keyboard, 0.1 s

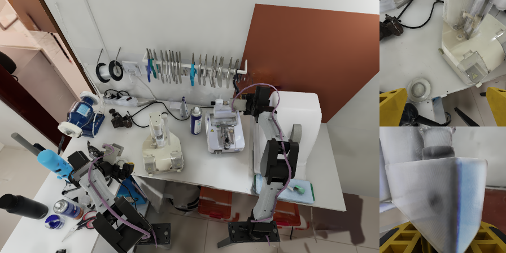R 274 813 682, -22 60 77, -4 -80 60, 26. L -291 830 358, 34 67 66, 90 -4 -43, 94. Camera 1000, 0 84 54, 100 0 0

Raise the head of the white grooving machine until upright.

R> x1
